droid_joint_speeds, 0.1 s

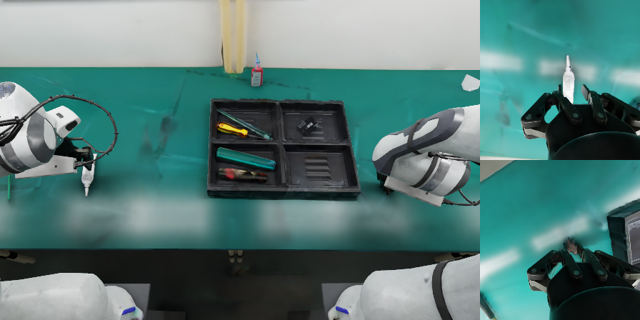R joints -11 8 -9 -159 7 167 -3, 355 -473 16, 0 0 -100, 42 91 0, 29. L joints 9 4 10 -153 -2 157 13, 396 472 60, 1 -1 -100, -12 99 -1, 52. Camera 2 -6 847, 47 -1 -88, 0 -100 1

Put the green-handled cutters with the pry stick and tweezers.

[0.08, -0.45, -0.16, -0.05, -0.30, -0.37, 0.27, 1.00, 0.00, 0.00, 0.00, 0.00, 0.00, 0.00, 0.00, 0.41]
